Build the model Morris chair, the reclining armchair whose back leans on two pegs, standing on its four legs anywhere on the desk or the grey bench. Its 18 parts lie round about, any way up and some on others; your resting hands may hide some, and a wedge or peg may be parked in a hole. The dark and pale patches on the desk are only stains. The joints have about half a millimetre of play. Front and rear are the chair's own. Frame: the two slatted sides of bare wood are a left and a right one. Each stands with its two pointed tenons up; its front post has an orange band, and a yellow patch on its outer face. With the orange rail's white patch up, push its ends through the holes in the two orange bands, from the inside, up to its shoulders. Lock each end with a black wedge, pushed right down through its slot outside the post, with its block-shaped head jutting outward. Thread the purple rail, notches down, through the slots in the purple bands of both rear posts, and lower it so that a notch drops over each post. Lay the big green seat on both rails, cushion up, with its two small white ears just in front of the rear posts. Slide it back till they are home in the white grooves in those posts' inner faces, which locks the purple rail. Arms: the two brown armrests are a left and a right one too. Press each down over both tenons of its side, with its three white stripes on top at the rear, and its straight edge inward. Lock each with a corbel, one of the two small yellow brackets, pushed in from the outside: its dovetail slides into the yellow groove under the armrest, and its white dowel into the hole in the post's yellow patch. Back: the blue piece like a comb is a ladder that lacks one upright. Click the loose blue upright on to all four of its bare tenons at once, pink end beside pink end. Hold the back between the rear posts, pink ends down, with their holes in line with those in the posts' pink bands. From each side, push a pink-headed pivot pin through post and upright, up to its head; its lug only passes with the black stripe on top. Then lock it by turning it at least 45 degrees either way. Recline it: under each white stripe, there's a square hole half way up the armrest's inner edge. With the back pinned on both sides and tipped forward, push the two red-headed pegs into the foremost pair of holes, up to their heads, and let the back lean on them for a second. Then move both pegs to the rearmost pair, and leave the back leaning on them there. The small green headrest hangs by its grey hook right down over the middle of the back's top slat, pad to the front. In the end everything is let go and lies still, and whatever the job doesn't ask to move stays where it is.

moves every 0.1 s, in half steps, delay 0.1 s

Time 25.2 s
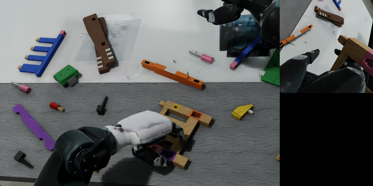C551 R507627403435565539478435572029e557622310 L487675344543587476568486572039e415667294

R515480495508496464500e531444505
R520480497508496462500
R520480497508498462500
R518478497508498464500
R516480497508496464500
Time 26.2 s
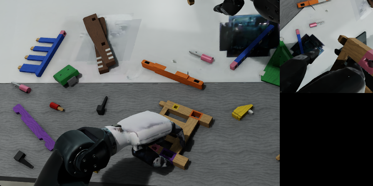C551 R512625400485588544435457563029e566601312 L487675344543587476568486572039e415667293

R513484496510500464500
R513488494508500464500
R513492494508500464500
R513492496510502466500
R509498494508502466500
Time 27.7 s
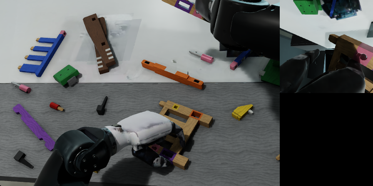C551 R521628395556560557424509564029e564590316 L487675344543587476568486572039e415667293

R504504497504502489500
R500504498503502493500
R496502499
hold
hold
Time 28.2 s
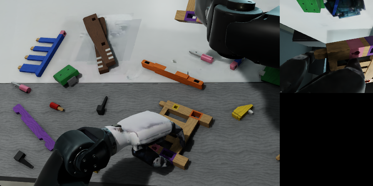C551 R522629395559556558425512565029e563590316 L487675344543587476568486572039e415667293

hold
L503502495
L507506493
L507506493
L505504495
L505502495
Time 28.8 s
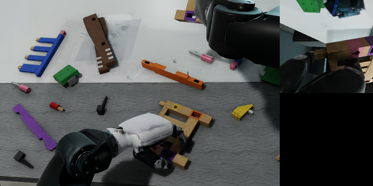C551 R522629395559556558425512565029e563590316 L487676343543587476567487573039e415667292

L507504495
L509508494
L507508495
L505508495
L504506497
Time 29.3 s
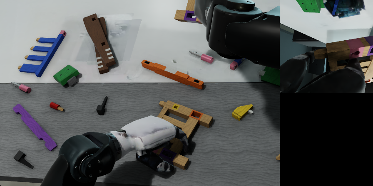C551 R522629395559556558425512565029e563590316 L489678342543587476567487573039e416667291

L502506498
L500504500
L500504500
L500504500
L500500500
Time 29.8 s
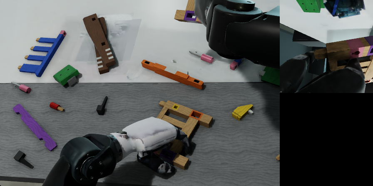C551 R522629395559556558425512565029e563590316 L489679342543587476567486573039e416667291

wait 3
L502504498
L504506497
L502508498498500500485
L501510496498502500485
L499508496498500500473
L500506498498500500479
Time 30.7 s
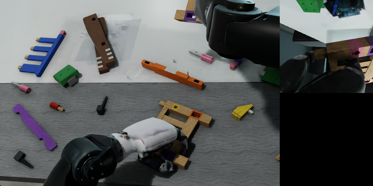C551 R522629395559556558425512565029e563590316 L489679342544587476567486573022e416667290

L501504496498500500485
L500504498500500500485
L500504498500500500485
L500504498
L500504498
hold
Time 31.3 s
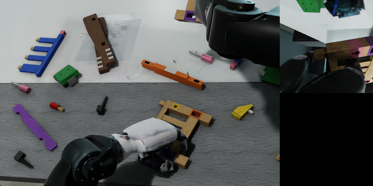C551 R522629395559556558425512565029e563590316 L489680342544587477567486573020e416667290

hold
R496506499 L500502498
R493510495 L500500500
R486516492 L502500500500500500522
R484520489 L500500500500500500522
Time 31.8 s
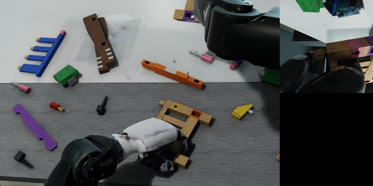C551 R521629395559555558425511566029e562591317 L489680342544587477567485573020e415667290

R479526485 L489478508500500500511
R473530484 L478456514
R466540479 L483460517
R459546475 L495470519507498495500
R459548473496496499500e482554503 L499486508
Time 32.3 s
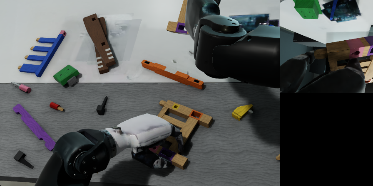C551 R516635391560555558426511566029e560595318 L487676343543587475568487573030e415667292

R463542476e484554501 L501488504
R475534482 L501488506
R479526485 L501488506
R484520489 L501492504
R484518491 L501494504
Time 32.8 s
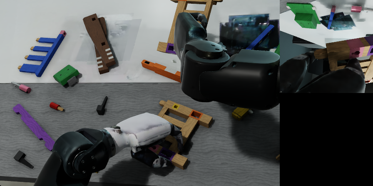C551 R510643387560555558425513565029e557604319 L487675343543587476568487573030e415667293

R486516490e493530495 L500496502
R486514492e493532495
R486518490
R488516490
R488514492
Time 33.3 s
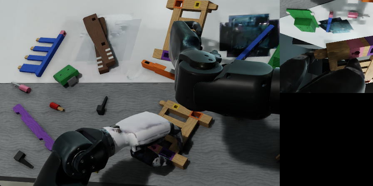C551 R507646385560555558425513565029e555609318 L487675343544587476567486572030e415667293

R493508495
R495506497
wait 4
L502500500e500500502
L505500493497502496500e500500500
L509498482495506493500e497502496
